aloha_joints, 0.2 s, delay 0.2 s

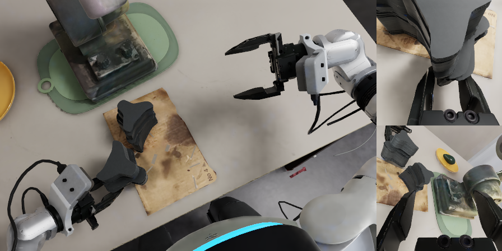R joints -47 -76 69 24 72 -63 68, 279 -145 204, 20 97 -16, 75 -5 65, 69. L joints 5 68 -17 -14 -37 7 -51, 218 121 49, 24 -81 -54, -95 -30 2, 26. Camera 75 24 681, 30 -12 -95, -38 -92 0
[0.083, 1.188, -0.292, -0.238, -0.643, 0.117, -0.882, 0.31, -0.828, -1.327, 1.211, 0.424, 1.255, -1.095, 1.183, 0.84]

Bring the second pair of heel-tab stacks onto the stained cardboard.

[-0.121, 1.034, -0.486, -0.440, -0.568, 0.395, -0.720, 0.00, -0.828, -1.327, 1.211, 0.424, 1.255, -1.095, 1.183, 0.86]
